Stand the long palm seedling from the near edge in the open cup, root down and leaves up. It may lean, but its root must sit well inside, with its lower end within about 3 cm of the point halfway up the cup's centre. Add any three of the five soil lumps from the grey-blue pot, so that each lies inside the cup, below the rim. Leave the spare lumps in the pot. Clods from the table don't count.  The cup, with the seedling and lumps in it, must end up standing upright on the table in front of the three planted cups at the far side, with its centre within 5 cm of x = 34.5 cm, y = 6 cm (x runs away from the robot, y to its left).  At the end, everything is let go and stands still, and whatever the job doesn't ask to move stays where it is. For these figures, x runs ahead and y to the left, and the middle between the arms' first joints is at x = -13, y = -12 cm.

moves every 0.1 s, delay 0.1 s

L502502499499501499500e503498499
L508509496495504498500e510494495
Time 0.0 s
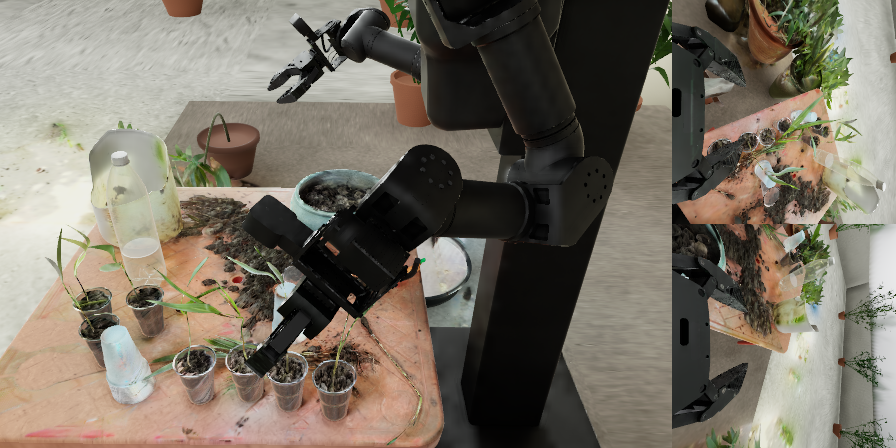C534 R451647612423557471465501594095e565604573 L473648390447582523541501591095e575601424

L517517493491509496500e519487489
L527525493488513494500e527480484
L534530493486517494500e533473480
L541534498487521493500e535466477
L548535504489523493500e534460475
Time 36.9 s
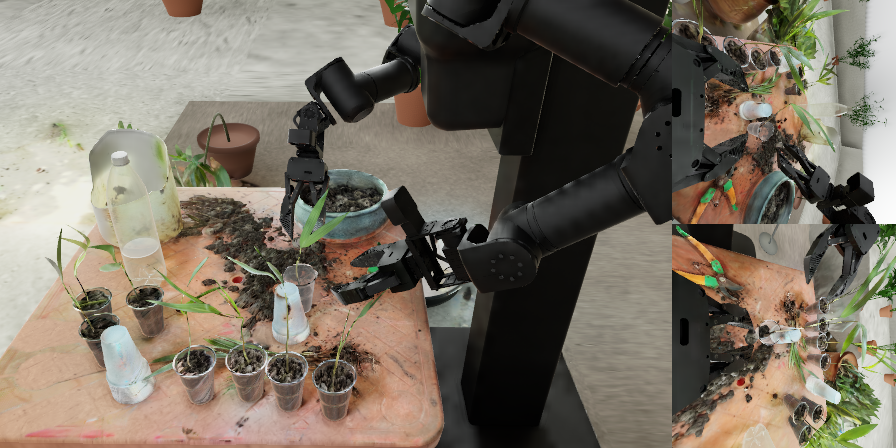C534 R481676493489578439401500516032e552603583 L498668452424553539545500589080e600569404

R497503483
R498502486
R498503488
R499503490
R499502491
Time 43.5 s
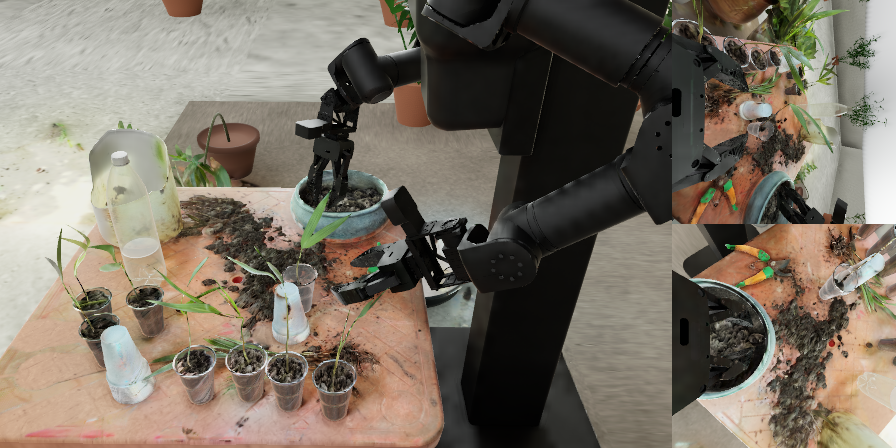C534 R491687545482596479424500565043e570598588 L498668452424553539545500589080e600569404

R496518496
R496517496
R498512496
R498508497
R499503498500501500494
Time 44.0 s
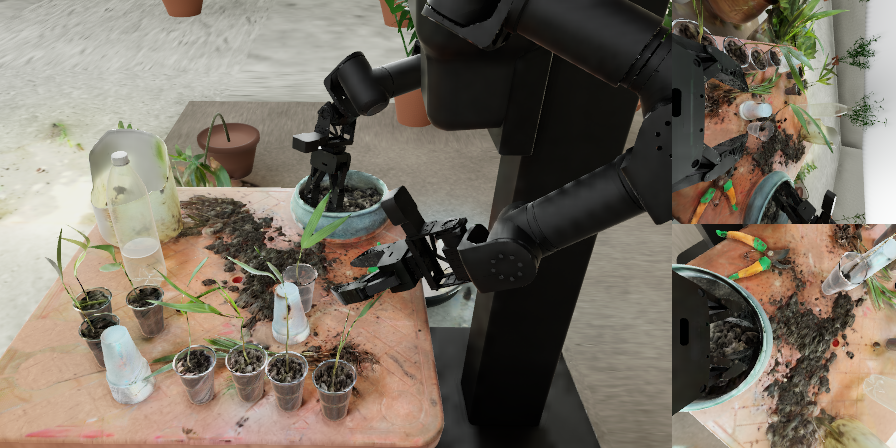C534 R489695544481596479424500565043e568600585 L498668452424553539545500589080e600569404

R500501498500501500494
R500500499500500500488
R500500500500500500488
R501500500500500500488
R501500500500500500488
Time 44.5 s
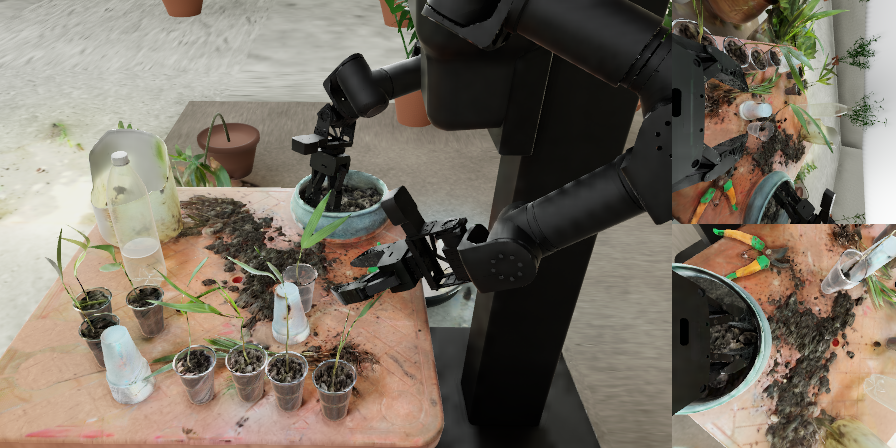C534 R489695544481596479425500566030e568600584 L498668452424553539545500589080e600569404

R500500500500500500488
R500500500500500500488
R500500500500500500489
R500500500500500500490
R500500500500500500494
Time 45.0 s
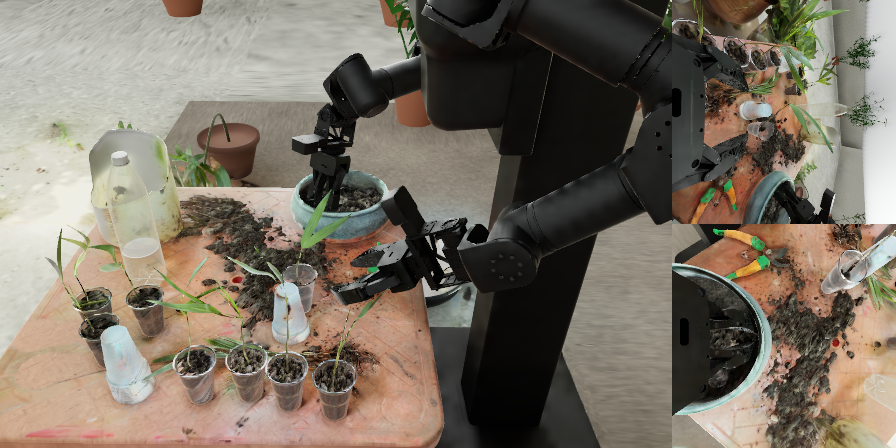C534 R489695544481596479425500566020e568600584 L498668452424553539545500589080e600569404

R500500500500500500494
R503488502500500500494
R505475505500500500504
R507460506500499500500
R509451507499498500500
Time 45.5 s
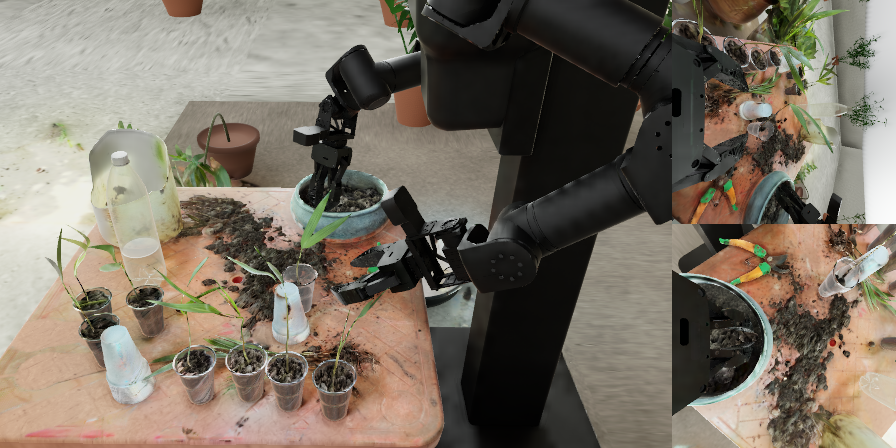C534 R490688545482596479425500566020e569599586 L498668452424553539545500589080e600569404

R504461489496493503500
R500476475494490504500
R502487474494491502500
R500494472494491502500
R496499467493489504500
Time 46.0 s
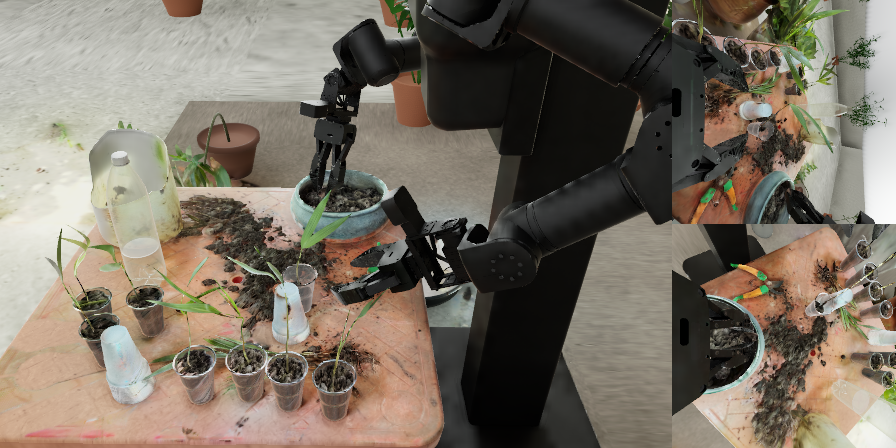C534 R491674536481593469417502556020e570595593 L498668452424553539545500589080e600569404

R496501468493490503500e498504495
R496502469493491503500
R495501465492490503500
R496501469494491503500
R495501468494491503500
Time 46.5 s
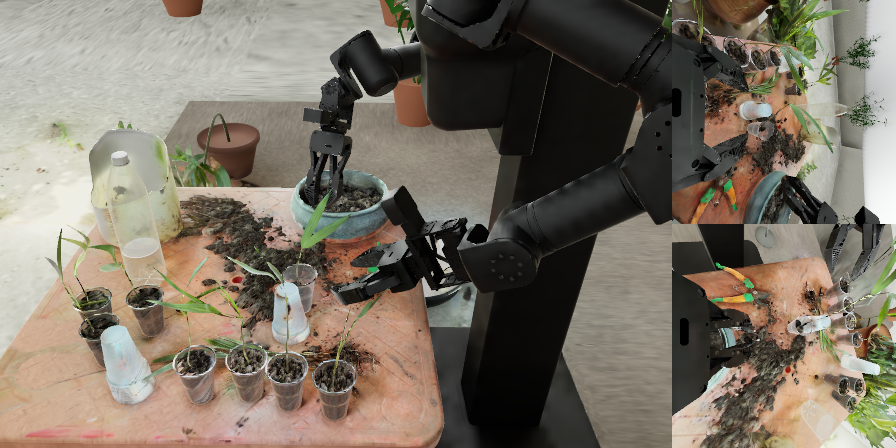C534 R490674519482587454408503540020e568597591 L498668452424553539545500589080e600569404

R495501464493489503500
R495501468493490503500
R494502468494492503500
R494505466495493503500
R493504462495493503500
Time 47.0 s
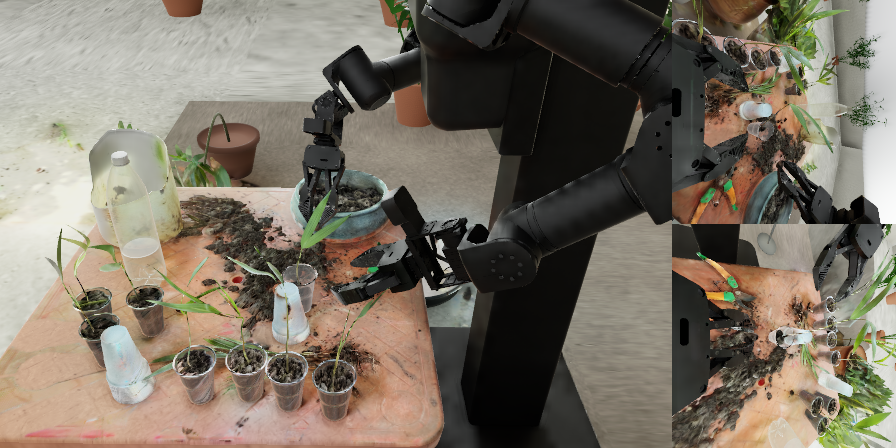C534 R488675503487580442403501524020e562600588 L498668452424553539545500589080e600569404

R495502477497496501500
R494503478498498501500
R495506475499498501500
R496506473
R495504478499498501500
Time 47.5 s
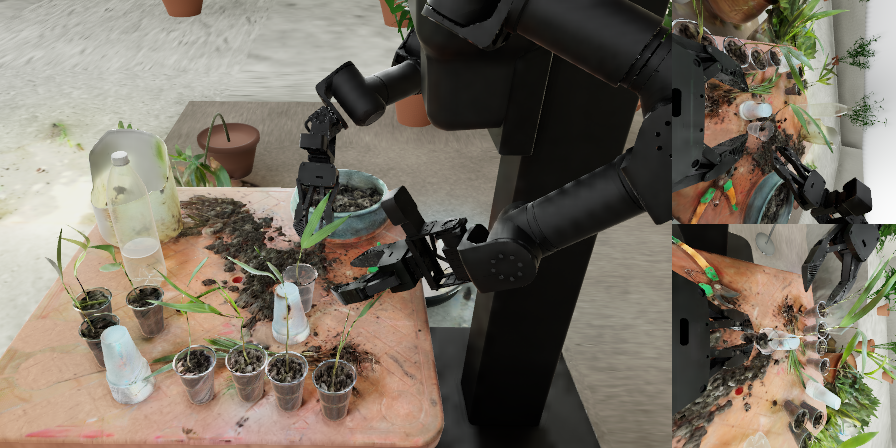C534 R486678489489577438402500518020e557604581 L498668452424553539545500589080e600569404

R496503484
R496503487
R497503489
R497502490
R497502492
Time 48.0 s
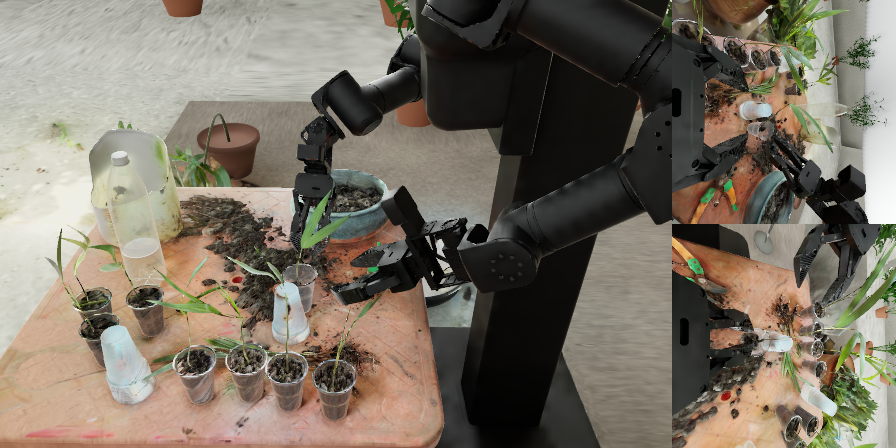C534 R485679482489577437401499516020e554606576 L498668452424553539545500589080e600569404

R498502493
R498502494e491500501
R498501494e490500502
R497501496
R499501498
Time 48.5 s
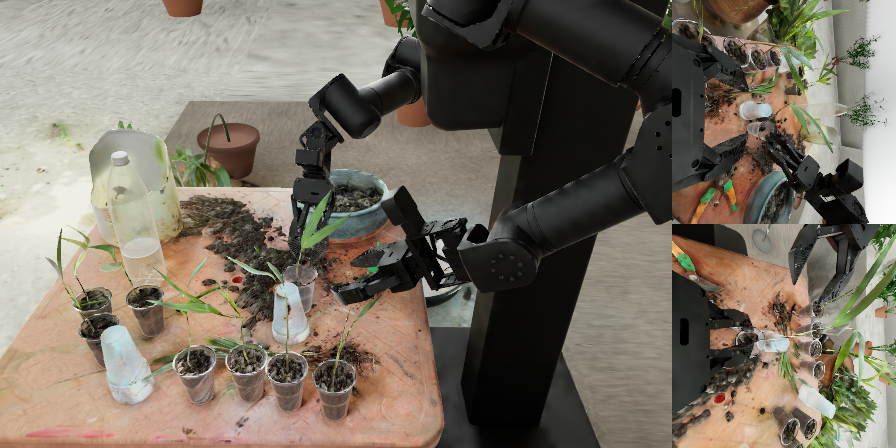C534 R484680479489577437401499516020e551606575 L498668452424553539545500589080e600569404

hold
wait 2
R500506498
R501511496
R501509497
R500505498
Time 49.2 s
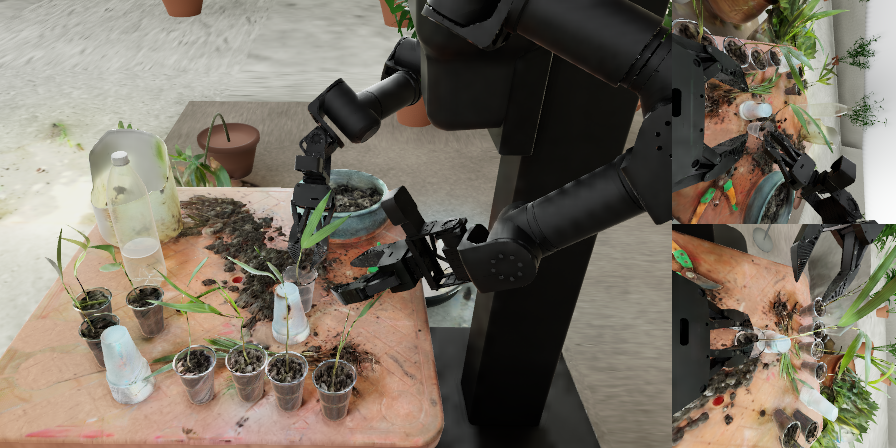C534 R484683478489577437401499516020e550606574 L498668452424553539545500589080e600569404

R499502499499500500514
R500500499499500500508e496499503
R499500501500500500505e496499503
R499501502
hold
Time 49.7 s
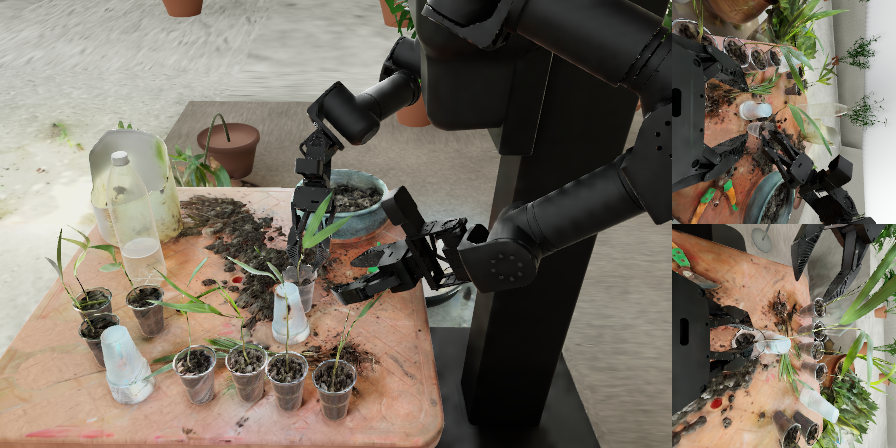C534 R484684477489576436401500516027e550606574 L498668452424553539545500589080e600569404

hold
R501490505
R502481510
R502473522
R502471533
